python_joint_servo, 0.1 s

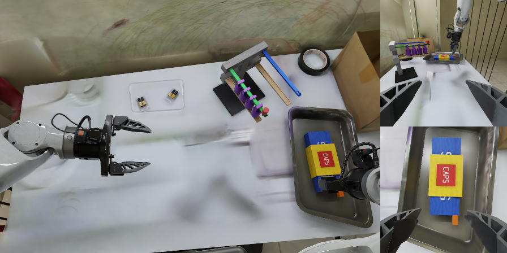R joints 64 -57 -142 -132 126 -13 8, 184 -426 83, 24 0 -97, -5 -100 -1, 78. L joints 5 -27 32 -97 -68 -30 -52, 320 63 157, -12 -97 -21, -99 12 0, 78. Camera 102 -4 864, 34 -6 -94, -12 -99 2
right.servo_j([1.114, -1.003, -2.480, -2.309, 2.203, -0.224, 0.137])
right.gripper.move(0.078)
left.servo_j([0.094, -0.475, 0.567, -1.689, -1.195, -0.527, -0.912])
left.gripper.move(0.078)

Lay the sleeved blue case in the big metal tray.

right.servo_j([1.168, -1.070, -2.521, -2.339, 2.210, -0.205, 0.180])
right.gripper.move(0.079)
left.gripper.move(0.079)
